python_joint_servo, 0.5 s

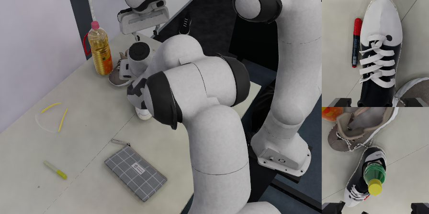R joints -4 21 -2 -100 6 110 67, 606 -296 287, -18 11 -98, -50 -87 0, 67. L joints -40 34 -1 -110 -31 165 -88, 539 -188 164, 21 -37 -91, 85 52 -1, 52. Camera 26 467 1043, 34 -51 -79, -83 -55 -1
right.servo_j([-0.065, 0.364, -0.038, -1.749, 0.106, 1.918, 1.162])
right.gripper.move(0.067)
left.servo_j([-0.695, 0.591, -0.010, -1.912, -0.548, 2.882, -1.538])
left.gripper.move(0.052)

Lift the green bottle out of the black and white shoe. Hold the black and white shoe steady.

right.servo_j([-0.050, 0.419, -0.031, -1.894, 0.119, 2.118, 1.157])
right.gripper.move(0.056)
left.servo_j([-0.700, 0.783, -0.019, -1.753, -0.553, 2.927, -1.545])
left.gripper.move(0.078)
